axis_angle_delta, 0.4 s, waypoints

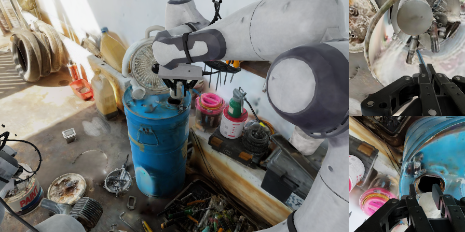R 618 -56 611, 11 -6 -99, 13 99 -5, 30. L 550 698 180, 35 7 -94, -21 98 0, 6. Camera -110 5 1150, 74 -4 -67, -3 -100 2

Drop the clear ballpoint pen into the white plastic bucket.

right position: 0.1 0.2 -0.3; rotation: 0.05 0.53 0.85 1.2; gripper: 3.0
left position: 0.1 -0.1 -0.6; rotation: 0.21 -0.38 -0.90 1.3; gripper: 0.0
